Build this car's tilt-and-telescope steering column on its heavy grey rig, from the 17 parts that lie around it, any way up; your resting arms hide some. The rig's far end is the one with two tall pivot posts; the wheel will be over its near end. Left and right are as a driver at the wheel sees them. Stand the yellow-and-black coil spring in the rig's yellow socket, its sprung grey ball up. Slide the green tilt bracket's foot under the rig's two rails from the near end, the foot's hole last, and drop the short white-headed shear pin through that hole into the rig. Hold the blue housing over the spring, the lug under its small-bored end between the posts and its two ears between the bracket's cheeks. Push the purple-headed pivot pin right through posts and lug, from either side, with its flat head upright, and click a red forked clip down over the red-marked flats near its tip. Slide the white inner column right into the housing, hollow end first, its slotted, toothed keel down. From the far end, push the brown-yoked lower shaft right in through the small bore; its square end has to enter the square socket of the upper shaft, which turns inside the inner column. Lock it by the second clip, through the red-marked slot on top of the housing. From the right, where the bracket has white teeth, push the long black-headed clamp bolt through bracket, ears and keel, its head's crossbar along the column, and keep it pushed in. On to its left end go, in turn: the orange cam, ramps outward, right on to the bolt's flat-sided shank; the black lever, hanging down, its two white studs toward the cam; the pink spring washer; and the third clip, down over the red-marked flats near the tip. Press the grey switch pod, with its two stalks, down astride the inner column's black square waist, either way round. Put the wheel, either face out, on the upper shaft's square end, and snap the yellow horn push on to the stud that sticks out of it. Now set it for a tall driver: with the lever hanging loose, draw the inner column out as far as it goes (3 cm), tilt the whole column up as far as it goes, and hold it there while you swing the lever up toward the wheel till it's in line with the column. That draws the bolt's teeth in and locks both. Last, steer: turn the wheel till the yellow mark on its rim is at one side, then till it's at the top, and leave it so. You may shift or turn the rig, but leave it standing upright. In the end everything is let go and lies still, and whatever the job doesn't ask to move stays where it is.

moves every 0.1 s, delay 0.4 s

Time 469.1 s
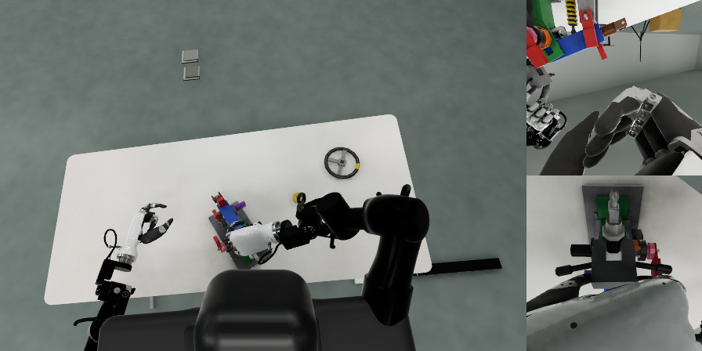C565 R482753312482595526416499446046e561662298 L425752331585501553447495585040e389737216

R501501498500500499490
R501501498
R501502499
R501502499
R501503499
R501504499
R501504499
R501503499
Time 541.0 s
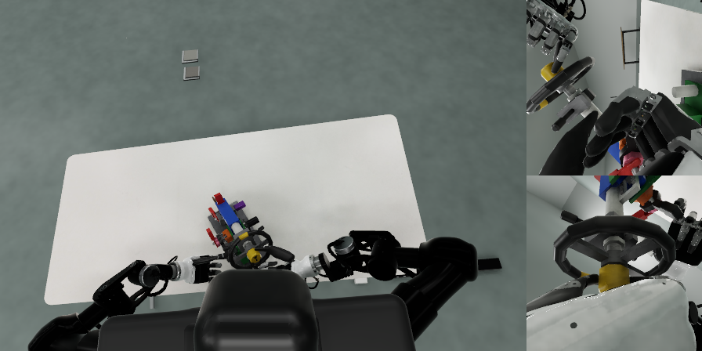C565 R488743297419509557458559431030e600697284 L470767302591496542499599510043e376724244

L498497502497500498500
L498497502497500499500e496486509
L499498502e496484511
L496494507500499500500
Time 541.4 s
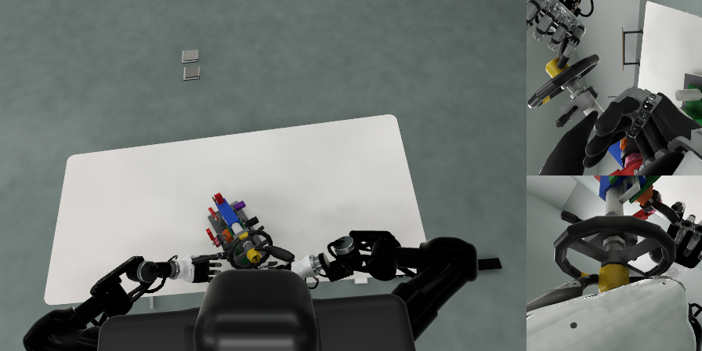C565 R488743297419509557458559431030e600697284 L469766302591496542502600505043e375719247

L498495503498500498500
L498497502497500498500
L498497503497500498500e498488509
L499497503497500498500e498485511
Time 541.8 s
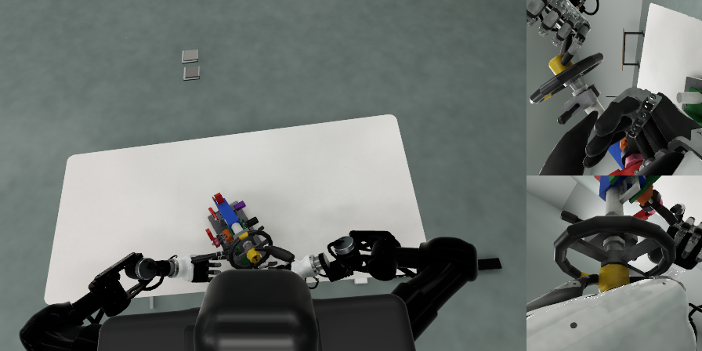C565 R488743297419509557458559431030e600697284 L469764303591496542504600500043e374716249

L497493508499499499500
L498495505498500499500
L498497502
L498497502498500499500e499490507
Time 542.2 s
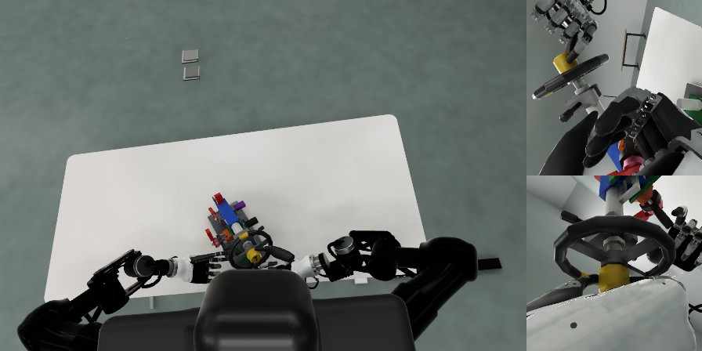C565 R488743297419509557458559431030e600697284 L469763303591495542508600495043e374714251

L499497502496500498500e500488509
L497494508499500498500
L498495505498500498500
L498497503497499498500
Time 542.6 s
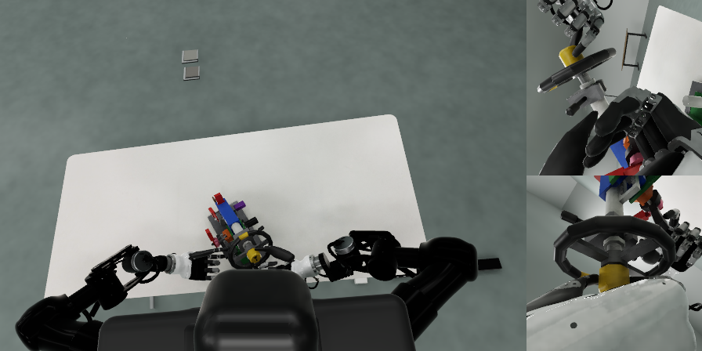C565 R488743297419509557458559431030e600697284 L469763302591496542510599489043e374711253

L498497503497500498500e500491507
L498497503497500498500e501489509
L498494508
L499498503
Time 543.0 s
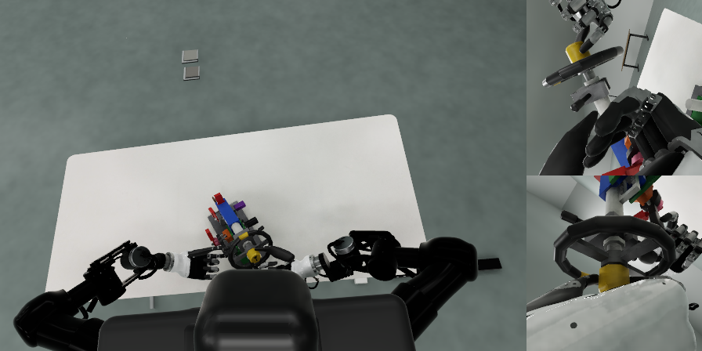C565 R488743297419509557458559431030e600697284 L468760304590495543512598486043e374709255

hold
hold
hold
L496500499
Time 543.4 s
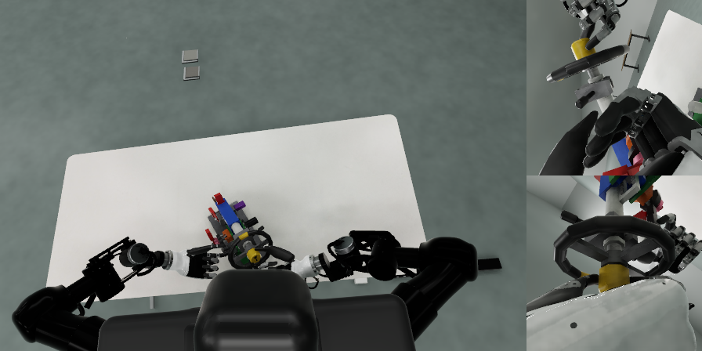C565 R488743297419509557458559431030e600697284 L468760305590494543514598484043e374706257

L492500497
L491501495
L491501495
L492501495e499487500
L495502497e500487504
L496495503
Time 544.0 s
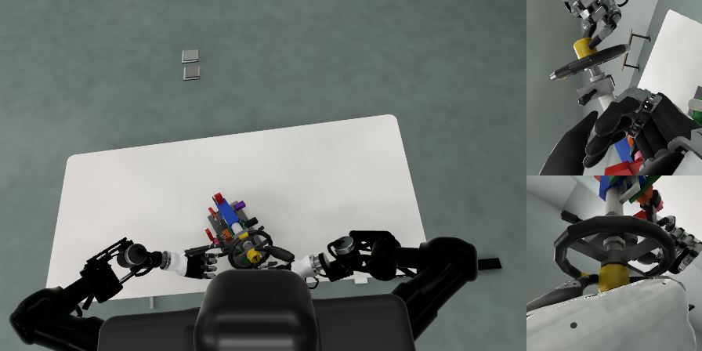C565 R488743297419509557458559431030e600697284 L466759305590494543514598484043e374705256

L496498499
L495500497
L495501496
L496501496
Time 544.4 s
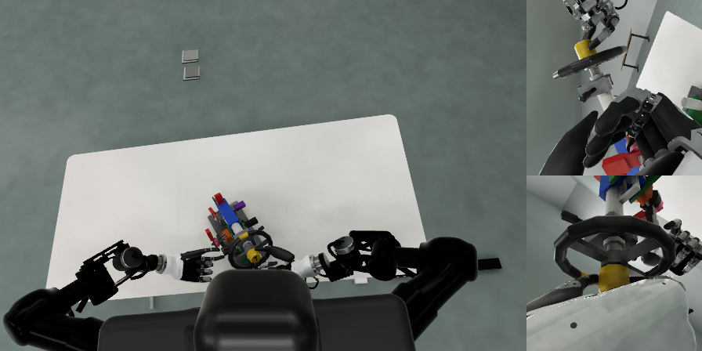C565 R488743297419509557458559431030e600697284 L463760303590494543514598484043e373701255

L496501496e500491503
L496501496e501490504
L497495503
L497499500
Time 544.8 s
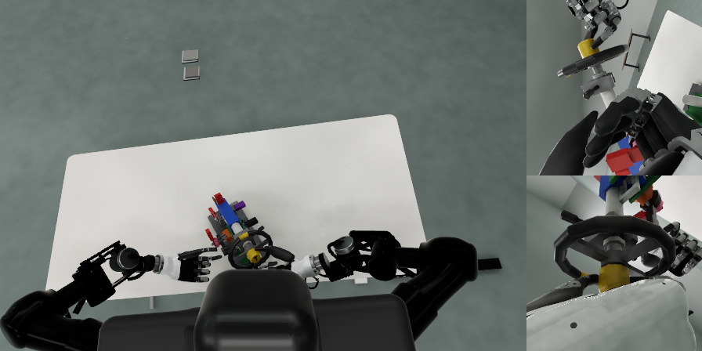C565 R488743297419509557458559431030e600697284 L461759302590494543514598484043e372700254

L497500498
L496500497
L496501497
L496501497e501493502
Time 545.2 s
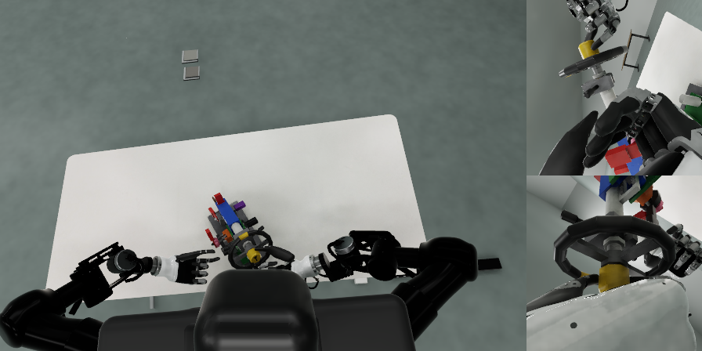C565 R488743297419509557458559431030e600697284 L460760301590494543514598484043e372697254

L496502496e501492503
L498496503
L499498501
hold
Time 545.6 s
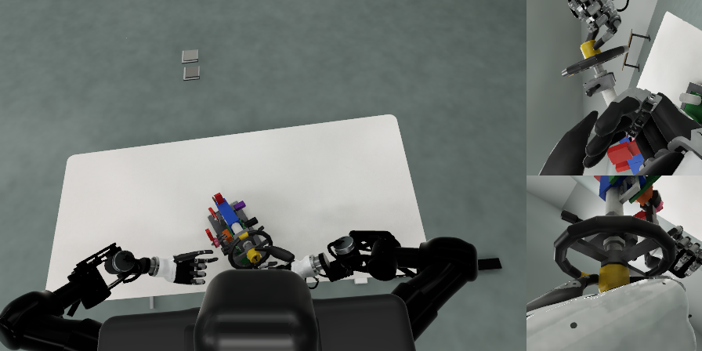C565 R488743297419509557458559431030e600697284 L458761299590495543514597482043e372696254

hold
hold
L493497510502497501500e499499497
L473489536508490503500e497497489
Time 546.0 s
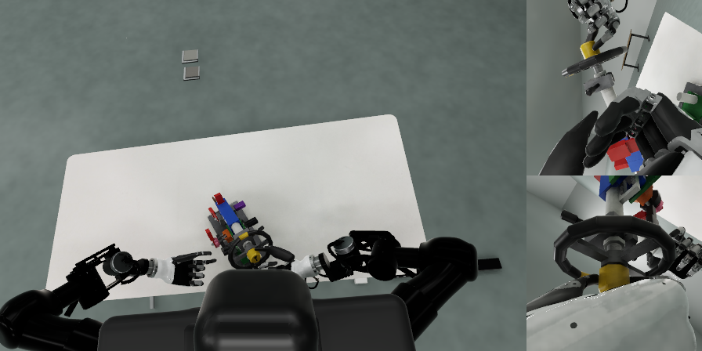C565 R488743297419509557458559431030e600697284 L458760300590494543514598484043e372694253

L447480560516482506500e496493479
L429472565519478508500e495490474
L428468555517479508500e497490475
L447478533511485506500e498492483
L476494511503493503500e499496492
L494500502
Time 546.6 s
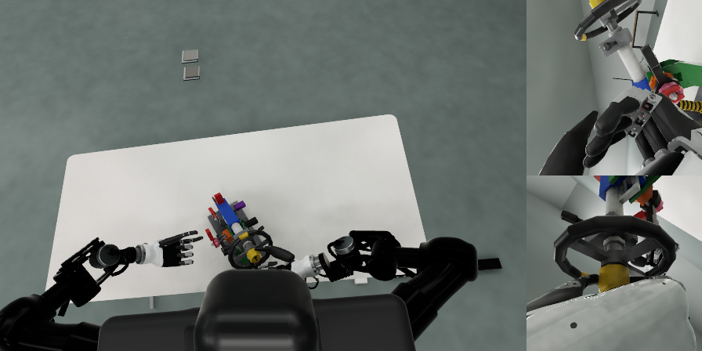C565 R488743297419509557458559431030e600697284 L441750322580488559509599508043e371693248

L499502499
hold
hold
hold
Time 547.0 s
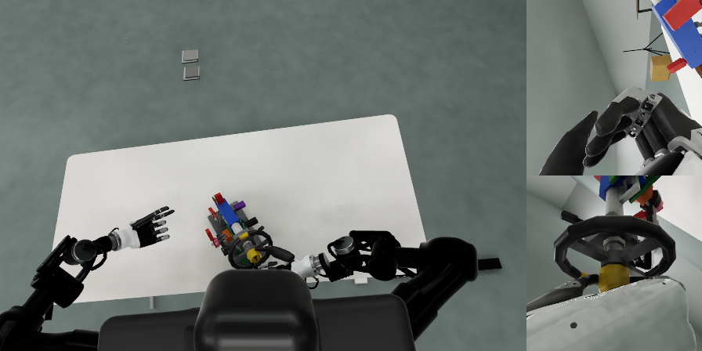C565 R488743297419509557458559431030e600697284 L428744330572485568503598518043e370690243

hold
R500501501
R500501501
R499502501
R499502501
R500502501
R500502501
R500503502
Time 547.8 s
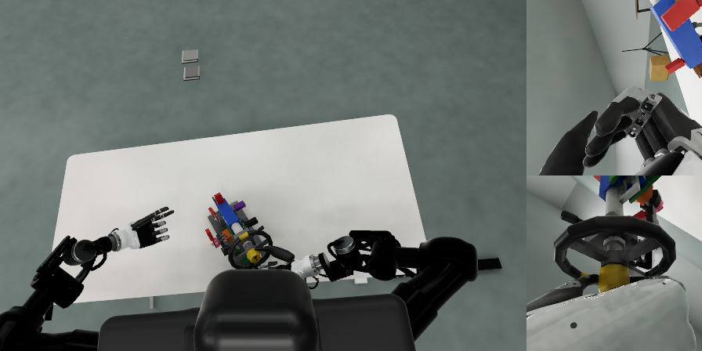C565 R488743297418509557458559431030e600697284 L427744330572486568502598518043e370690243

R500502501
hold
hold
hold
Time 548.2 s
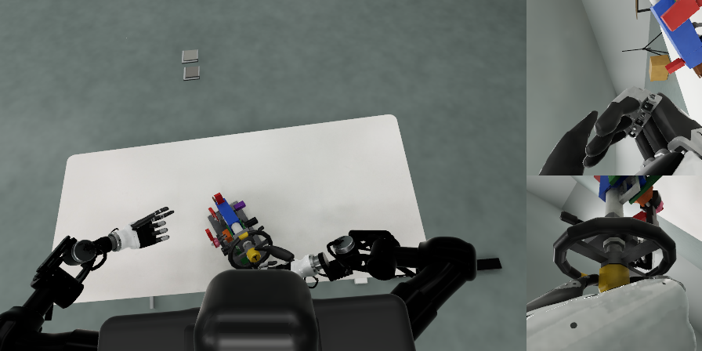C565 R488744298418509557458559431030e599697284 L427744330572486568502598518043e370690243

hold
hold
R500500500
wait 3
R500500500500500500528
R500500500500500500528
R500500500500500500519
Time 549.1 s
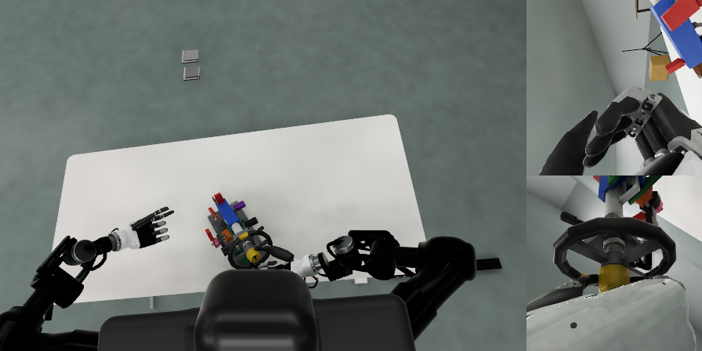C565 R488744298418509557458559431030e599697284 L427744330572486568502598518043e370690243

R500500499500500500505
hold
hold
hold
R495487496
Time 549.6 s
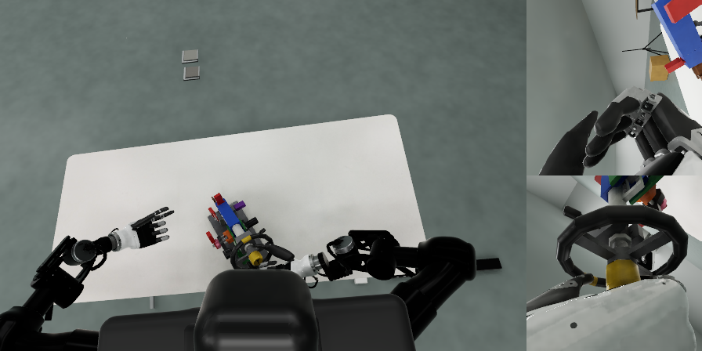C565 R488744298419509557458559431048e599697284 L427744330572486568502598518043e370690243

R489475492
R489461493501499501478
R491454494501499500478
R496471498502500500492
R499491499
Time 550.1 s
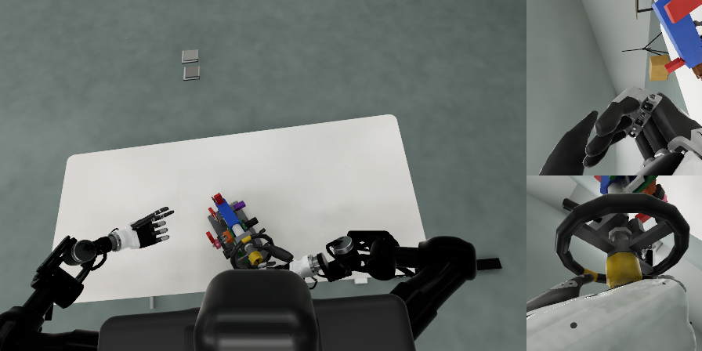C565 R486739296419510558458559431048e599695284 L427744330572486568502598518043e370690243

hold
hold
R500499502e500499500
R499497505504500501500e499499501
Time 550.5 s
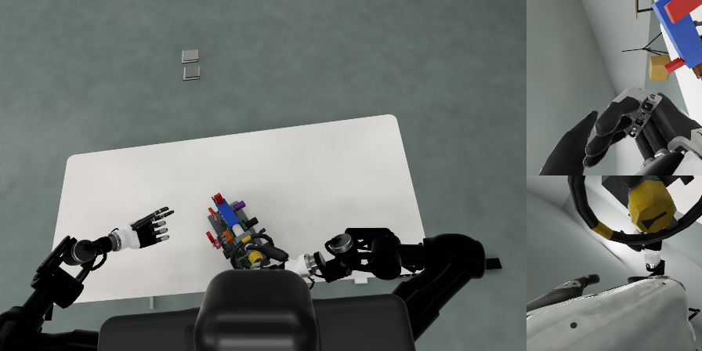C565 R484728295418509557458559431030e599690284 L427744330572486568502598518043e370690243

R498493509508499502500e498498502
R496490512511499503500e497498503
R495487515515499504500e496498504
R494483516518498505500e496497504
R493480517521497505500e495496505
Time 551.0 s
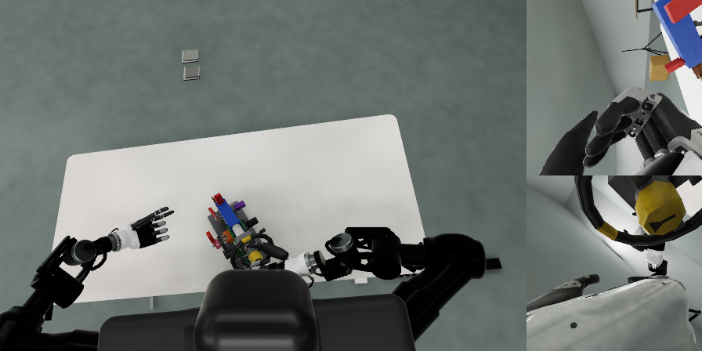C565 R483726297418505557458562434030e599690285 L427744330572486568502598518043e370690243

R492477516524496506500e494495506
R492475513526495507500e494495506
R493475509527493506500e493494506
R493476505529492505500e493493506
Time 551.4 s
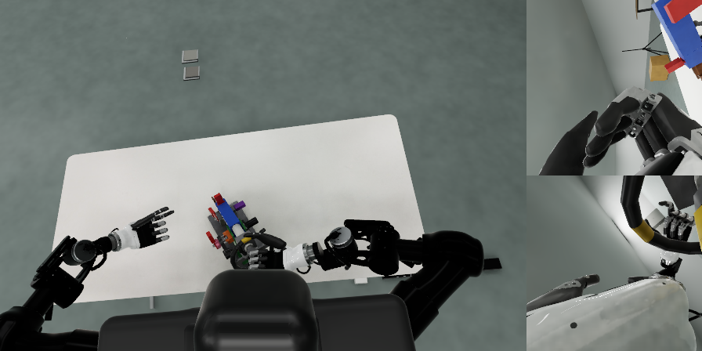C565 R481720303417485554455575451030e598689286 L427744330572486568502598518043e370690243

R493477501531490505500e492493506
R494481496531488504500e492493506
R495486493532487502500e491492506
R496491490532486500500e491492506
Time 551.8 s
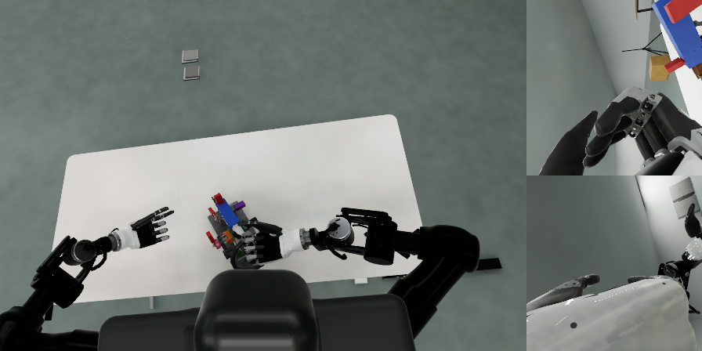C565 R479711307415462537451584476029e595687288 L427744330572486568502598518043e370690243

R498497490532485499500e491491506
R501503490532484497500e491491506
R504511492531484495500e491491505
R506515496530484493500e491491505
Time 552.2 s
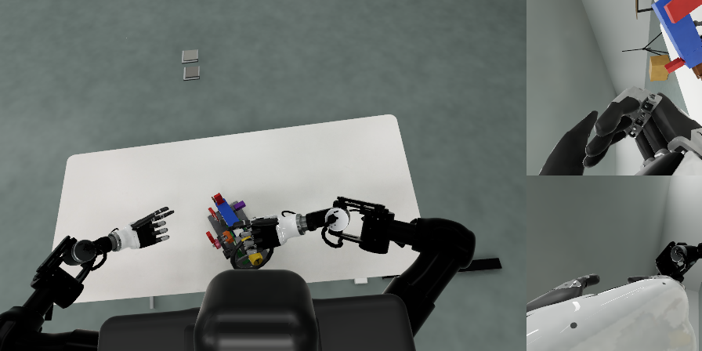C565 R477704304414450494450585512029e592683291 L427744330572486568502598518043e370690243

R509520500529485491500e491491504
R511521504528486490500e491490503
R514523509526487489500e491491503
R516523514524488488500e491492503
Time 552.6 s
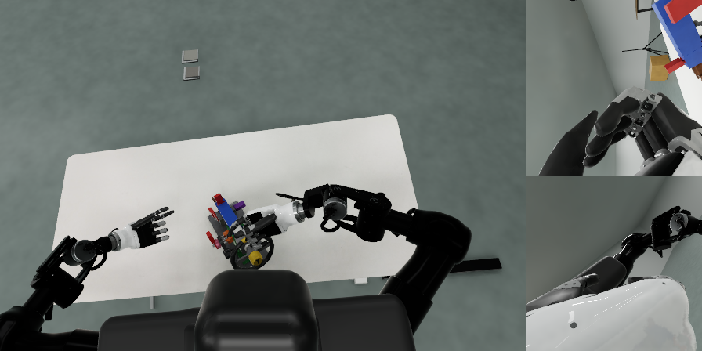C565 R479708301417469453450578538029e588680293 L427744330572486568502598518043e370690243

R517522518522489487500e492492503
R517519519520491487500e492492502
R517515520518492488500e494493501
R517512520516494489500e495494501
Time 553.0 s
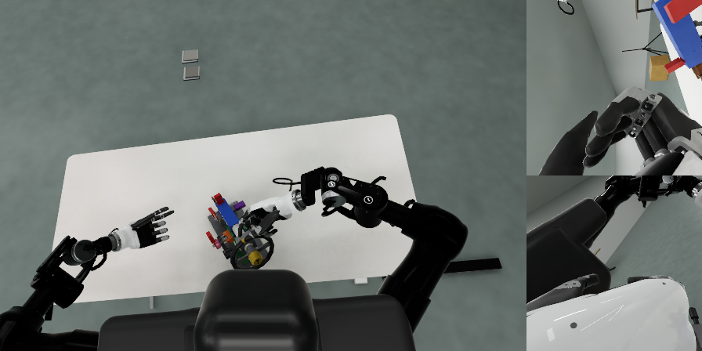C565 R485718304427506432452567557029e585676294 L427744330572486568502598518043e370690243

R515509519513495491500e495494501
R512506516510496493500e496495501
R508504512507498494500e497497501
R505502507504499496500e498498500
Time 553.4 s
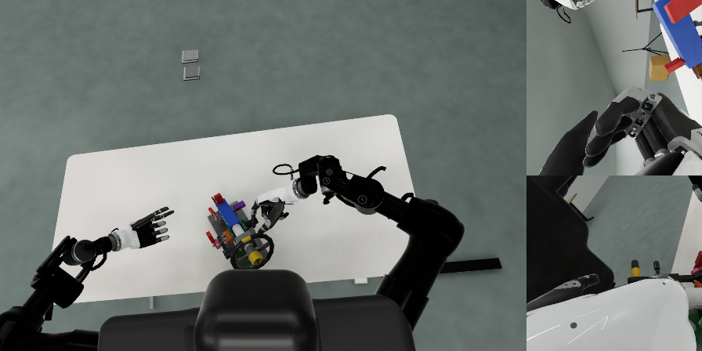C565 R493726312439537430457559568029e582674295 L427744330572486568502598518043e370690243

R501500503e499499500
hold
hold
hold
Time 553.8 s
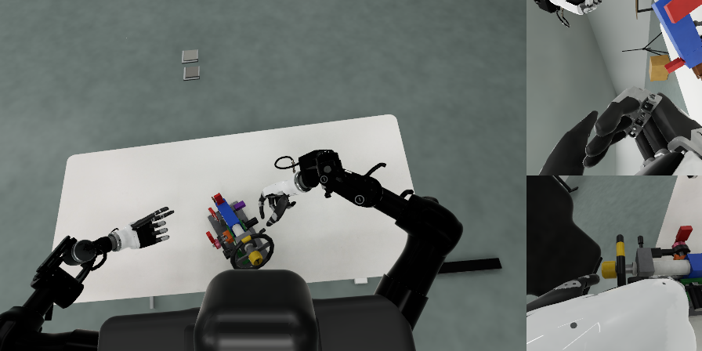C565 R497728317446549432459555573029e581673295 L427744330572486568502598518043e370690243

hold
R500512495502499502500
R500522492503499503500
R502523490
R501512494e502495497
R498509493500500501500e499491498
R496508493
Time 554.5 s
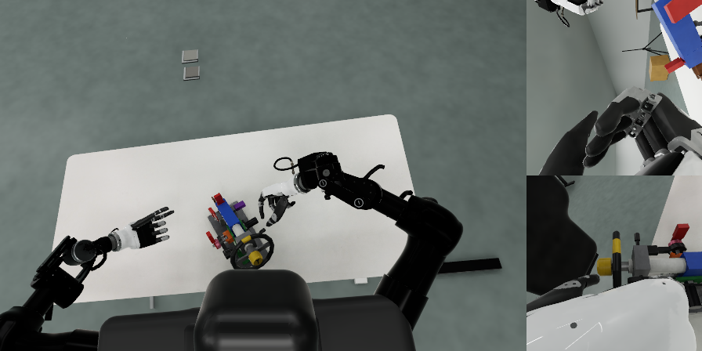C565 R497733316446551433457552574029e582673295 L427744330572486568502598518043e370690243

R497509492
R497508494500500501500
R497506494
R497505494e497495500
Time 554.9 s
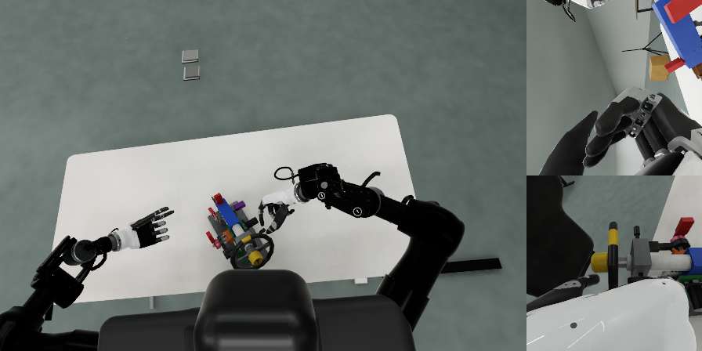C565 R496737313445551433457551574029e583674295 L427744330572486568502598518043e370690243

R497505495e496494500
R497503495
R496503494
R497502496
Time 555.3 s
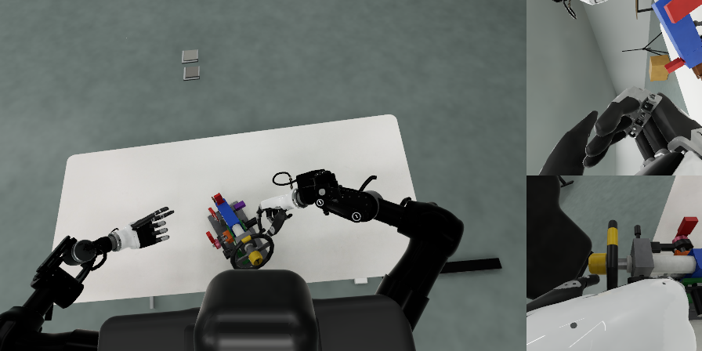C565 R495740311445550434456550574029e583674295 L427744330572486568502598518043e370690243

R499501498500500500488
R500501499500500500488
hold
hold
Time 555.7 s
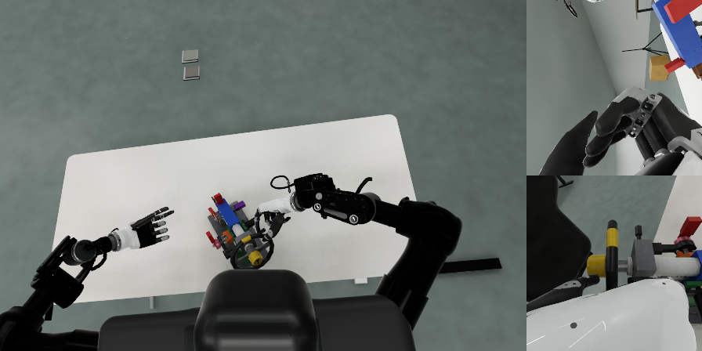C565 R493741310445550433456550574029e582673295 L427744330572486568502598518043e370690243

hold
hold
R500500500500500500484
R500500500500500500484
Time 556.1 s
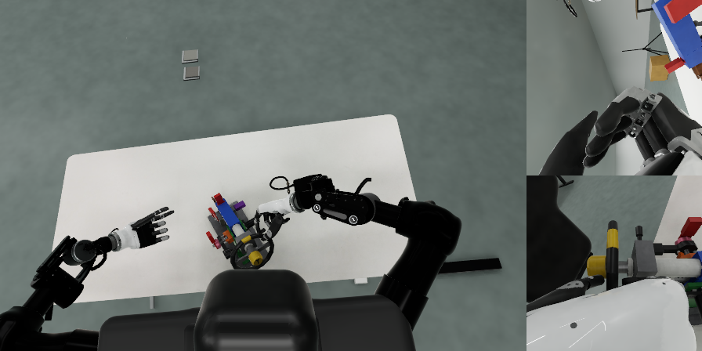C565 R493741309445550433456550574018e582673295 L427744330572486568502598518043e370690243

R500500500500500500494
R500500500500500500494
R500500500500500500494
hold
hold
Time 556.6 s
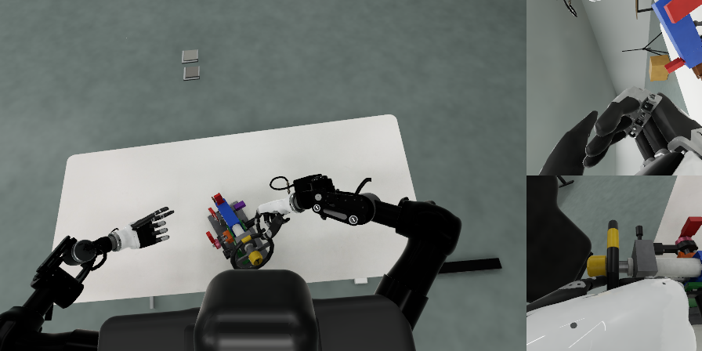C565 R493741309445550433456550574010e583674295 L427744330572486568502598518043e370690243

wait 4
R503502500497504505494
R506504500494507510494
R508506501492509512494
R508507500492509513494
R507507499492509513494
R507507499491509512494
R507508499491509512494
R506508498492509512494
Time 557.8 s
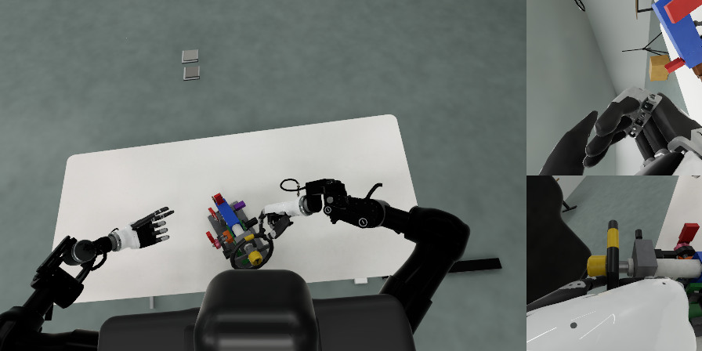C565 R495743309431534436455549575010e589679292 L427744330572486568502598518043e370690243

R506508498492510512494
R505508498492509512494
R505509497492509512494
R504509497492509513494
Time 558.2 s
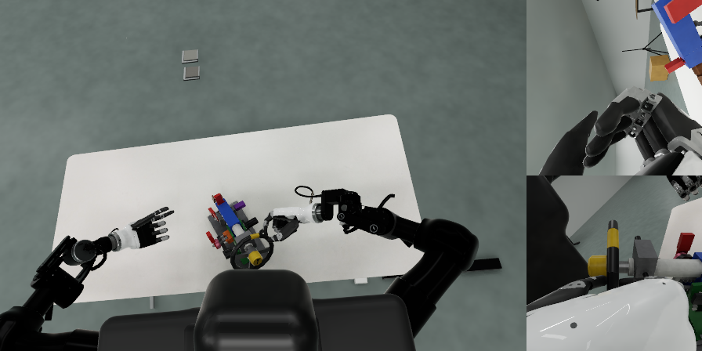C565 R498745309419513443456550574010e595686288 L427744330572486568502598518043e370690243

R504509496492509513494
R503509496492509512494
R502509495492509512494
R502509495491508512494
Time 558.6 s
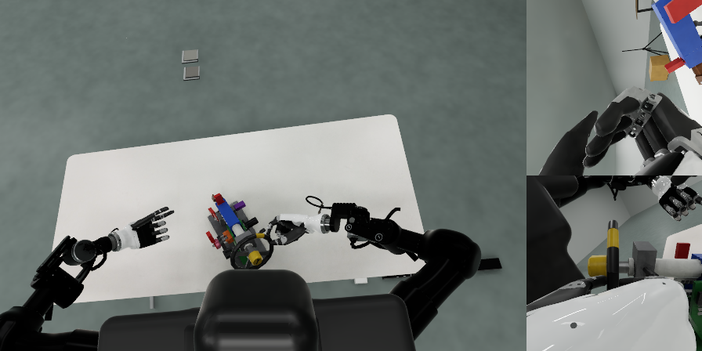C565 R499748308412491454456549575010e599694285 L427744330572486568502598518043e370690243

R501510495491508512494
R500510495492509512494
R500509494491509512494
R500509494491509512494e501535481
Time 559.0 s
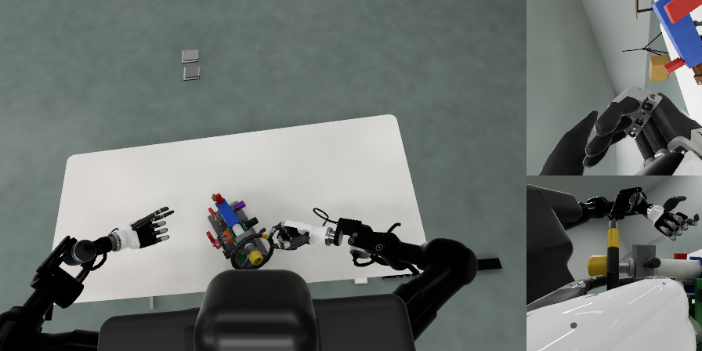C565 R500751306410470467456549575010e600702282 L427744330572486568502598518043e370690243

R499509494492509513494e500537477
R499509494491509513494
R497509494491508512494
R497508494492508512494e492533476
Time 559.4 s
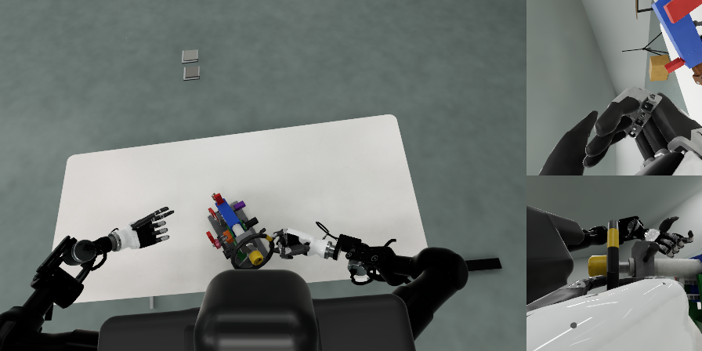C565 R500754304414452482456549575010e599713279 L427744330572486568502598518043e370690243

R497508493492509513494e492536466
R497508493491510513494
R498505496494505507494
R499503498
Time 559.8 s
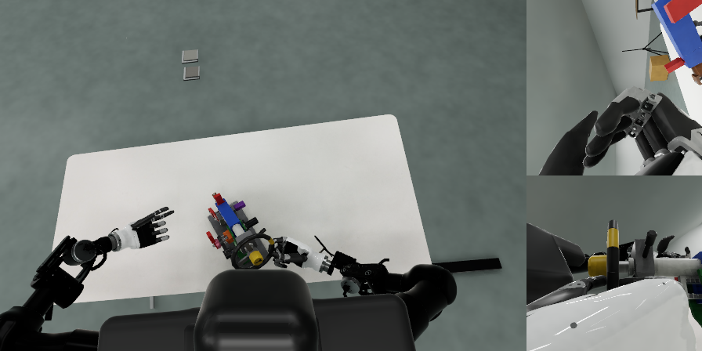C565 R499757302424435498456549575010e597726271 L427744330572486568502598518043e370690243

R501499502503497494494
R503497505507493489494
R505496507508491487494e514483501
R504495507508491487494e513485499
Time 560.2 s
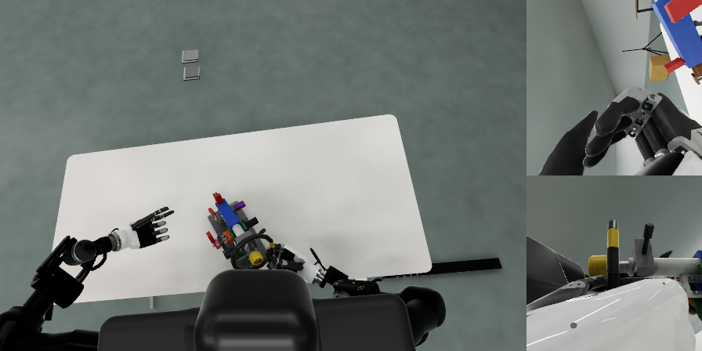C565 R498758300432427509456550575010e595734262 L427744330572486568502598518043e370690243

R504495506507492487494
R503494506508492487494
R503494506509492487494
R502494506508491487494
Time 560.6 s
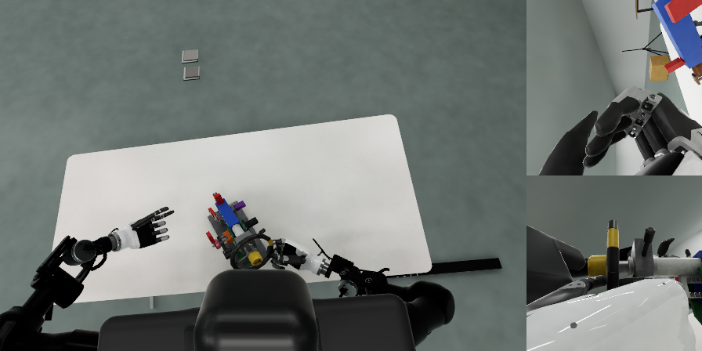C565 R499756302421439494456550575010e599728265 L427744330572486568502598518043e370690243

R502493506508491487494
R501493506508492487494
R501493505508492487494
R500493505508491487494
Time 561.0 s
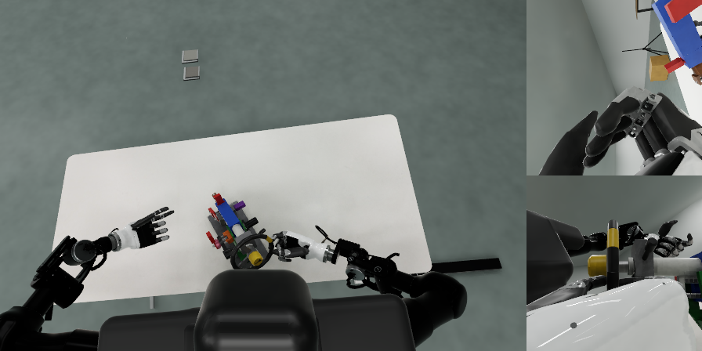C565 R500754304413456478456550575010e602720269 L427744330572486568502598518043e370690243

R499492505508491487494
R499492505509491487494
R498492505509491487494
R498492504508491487494
